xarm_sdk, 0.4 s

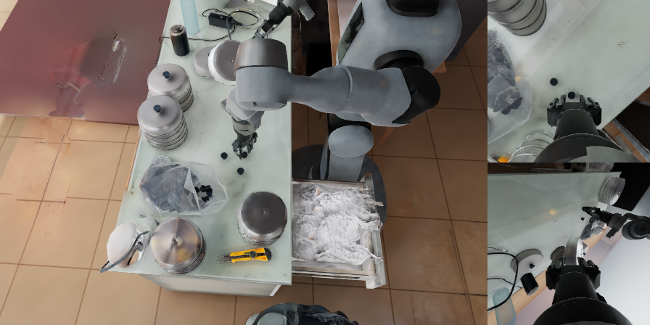R 365 -193 214, 67 51 -53, -3 74 68, 43. L 354 126 17, 0 0 -100, -70 -71 0, 38. Camera 315 693 1059, 3 -46 -89, -100 -7 0
right.set_servo_cartesian([364.9, -193.0, 214.1, 128.3, 30.7, 149.3])
right.set_gripper_position(362)
left.set_servo_cartesian([354.3, 125.9, 17.3, -179.8, -0.1, -44.7])
left.set_gripper_position(319)

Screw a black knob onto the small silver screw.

right.set_servo_cartesian([365.4, -192.7, 216.1, 128.0, 30.8, 149.2])
right.set_gripper_position(0)
left.set_servo_cartesian([354.2, 126.0, 17.4, -179.8, -0.1, -44.7])
left.set_gripper_position(333)
